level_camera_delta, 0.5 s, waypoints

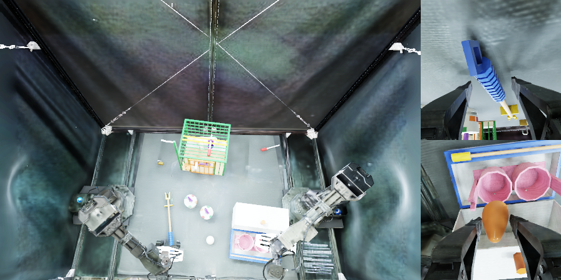R 262 1059 44, 0 100 0, -98 0 19, 33. L -160 1212 56, 5 91 42, -100 1 8, 50. Camera 1234, 2 90 44, 100 -2 0

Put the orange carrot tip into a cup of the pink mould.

R497535498501497500495 L500500500500500500500
